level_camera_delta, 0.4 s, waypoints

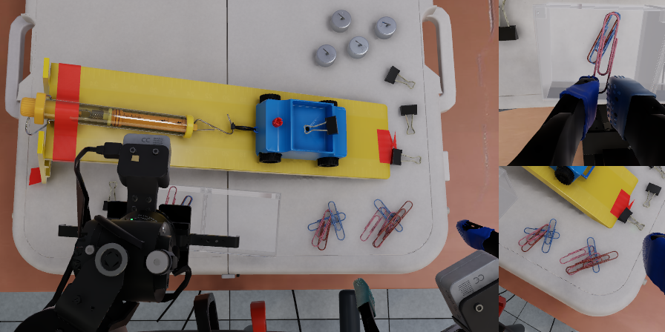R 141 495 -11, -37 62 70, 88 -3 48, 99. L -104 562 25, 1 99 17, 100 0 -7, 9. Camera 638, -2 99 16, 100 2 0

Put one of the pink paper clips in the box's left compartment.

R500500500500500500499 L500514502502501501498
